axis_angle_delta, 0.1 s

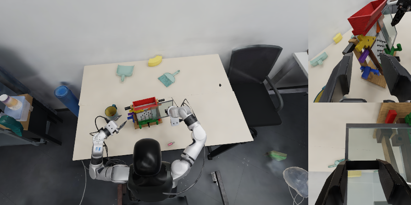R 384 -128 147, 50 11 -86, -21 98 0, 40. L 296 155 231, 71 -68 -16, -69 -64 -34, 39. Camera -85 -32 1110, 48 0 -88, -3 -100 -2

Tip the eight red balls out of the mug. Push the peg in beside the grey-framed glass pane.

right position: -0.4 1.5 0.0; rotation: 0.78 0.52 0.34 0.7; gripper: 0.0
left position: 0.0 0.0 0.0; gripper: 4.0
